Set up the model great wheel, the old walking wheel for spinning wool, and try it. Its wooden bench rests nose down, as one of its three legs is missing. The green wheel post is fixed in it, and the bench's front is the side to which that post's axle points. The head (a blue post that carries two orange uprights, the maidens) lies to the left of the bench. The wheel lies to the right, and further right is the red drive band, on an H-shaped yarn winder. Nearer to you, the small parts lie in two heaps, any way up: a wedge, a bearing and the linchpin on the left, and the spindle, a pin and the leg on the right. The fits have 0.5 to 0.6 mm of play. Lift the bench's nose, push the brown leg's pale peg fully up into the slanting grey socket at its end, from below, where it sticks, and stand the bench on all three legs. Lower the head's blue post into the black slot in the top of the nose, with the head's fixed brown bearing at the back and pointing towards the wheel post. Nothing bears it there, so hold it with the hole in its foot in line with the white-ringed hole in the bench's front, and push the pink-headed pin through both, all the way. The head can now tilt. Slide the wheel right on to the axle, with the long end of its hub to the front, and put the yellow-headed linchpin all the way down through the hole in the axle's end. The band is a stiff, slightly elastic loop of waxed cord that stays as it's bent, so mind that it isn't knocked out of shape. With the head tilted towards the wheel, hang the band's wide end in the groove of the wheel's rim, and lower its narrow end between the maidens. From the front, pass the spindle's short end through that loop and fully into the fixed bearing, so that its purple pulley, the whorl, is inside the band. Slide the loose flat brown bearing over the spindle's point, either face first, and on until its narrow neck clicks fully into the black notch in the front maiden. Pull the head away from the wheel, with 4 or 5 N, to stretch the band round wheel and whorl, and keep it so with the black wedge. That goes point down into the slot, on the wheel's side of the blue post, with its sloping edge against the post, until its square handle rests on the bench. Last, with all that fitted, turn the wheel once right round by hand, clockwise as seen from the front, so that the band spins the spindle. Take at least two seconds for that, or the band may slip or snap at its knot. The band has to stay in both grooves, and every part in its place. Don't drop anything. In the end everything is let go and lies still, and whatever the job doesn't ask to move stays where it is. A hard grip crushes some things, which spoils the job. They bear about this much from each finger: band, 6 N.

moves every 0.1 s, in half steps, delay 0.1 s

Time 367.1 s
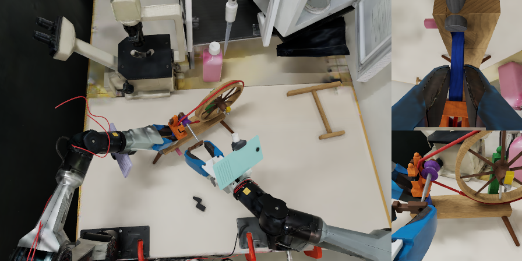C571 R496697300444541572583521552048 L480713316558577528451506587015

R493492508
R494492505
R495494504
R497494503
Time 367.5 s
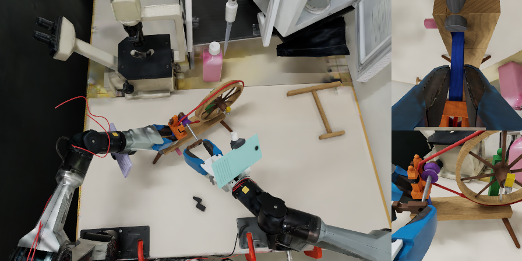C571 R495697300444541572583521552048 L480713316558577528451506587015

R497494503
R498496504
hold
hold
